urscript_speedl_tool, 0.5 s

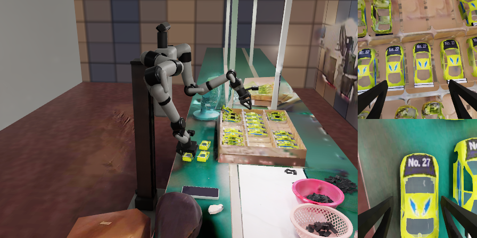R 54 825 1664, 14 90 41, 95 0 -31, 67. L 467 659 2053, 53 84 -13, -22 0 -97, 89. Base. Camera 843, 0 34 94, 100 0 0

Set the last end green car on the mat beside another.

speedl(in_tool([0.059, -0.004, -0.105, 0.02, 0.02, 0.01]), a=5) # right
rq_move(60) # right
speedl(in_tool([0.000, 0.000, 0.000, 0.00, 0.00, 0.00]), a=5) # left
rq_move(3) # left
set_base([0.000, 0.000, 0.000])
